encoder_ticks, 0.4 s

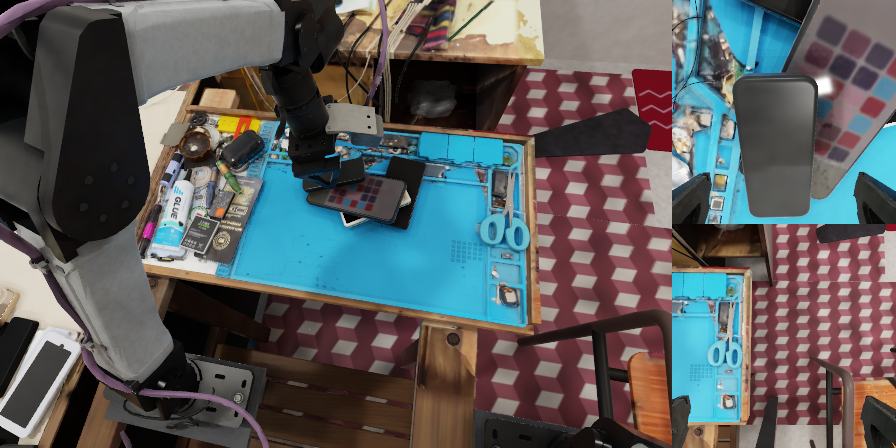R joints -14 75 91 -79 -7 -12, 278 -298 317, 48 0 -88, 0 -100 -1, 90. L joints -16 118 87 -59 13 62, 357 105 65, -7 -21 -97, -97 -19 11, 75. Camera 51 -2 560, 37 14 -92, 17 -98 -8
1888,2896,3088,1154,1969,1911,90,1863,3395,3034,1377,2198,2751,75

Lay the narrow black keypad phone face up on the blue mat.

1888,2896,3088,1154,1969,1911,90,1857,3409,3006,1428,2196,2729,74
